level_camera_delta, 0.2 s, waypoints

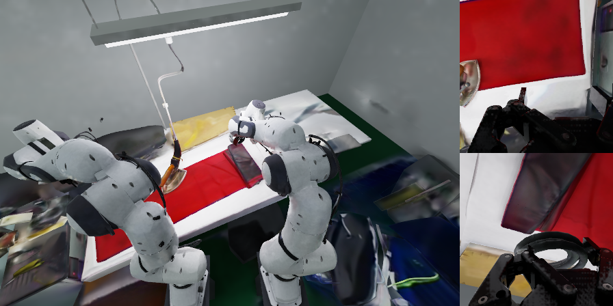R 34 855 781, -26 95 18, -61 -1 -79, 70. L -693 746 433, 4 100 -9, -93 0 -37, 88. Camera 1089, -2 78 63, 100 3 0

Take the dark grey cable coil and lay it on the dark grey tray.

R460483472499485501460 L544488526504525491499
